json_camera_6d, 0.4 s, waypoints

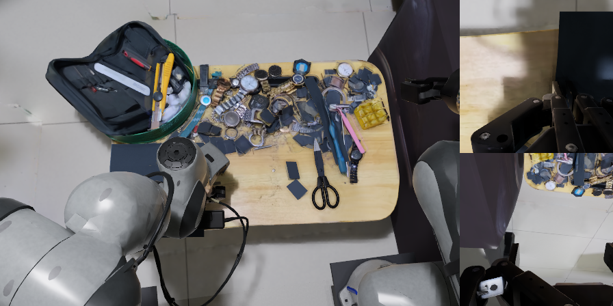R 347 -126 861, -5 -28 96, -99 16 -1, 88. L -68 117 1211, 7 34 94, -100 3 6, 8. Camera 1222, 0 -24 -97
{"right": {"position": [0.347, -0.126, 0.861], "rotation": [0.148, 0.947, 0.284, -0.988, 0.157, -0.010], "gripper": 0.088}, "left": {"position": [-0.068, 0.117, 1.211], "rotation": [0.007, 0.939, -0.345, -0.998, 0.030, 0.063], "gripper": 0.008}}

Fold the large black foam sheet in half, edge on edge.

{"right": {"position": [0.347, -0.126, 0.861], "rotation": [0.148, 0.947, 0.284, -0.988, 0.157, -0.010], "gripper": 0.088}, "left": {"position": [-0.106, 0.099, 1.134], "rotation": [-0.019, 0.940, -0.341, -0.969, 0.066, 0.237], "gripper": 0.000}}
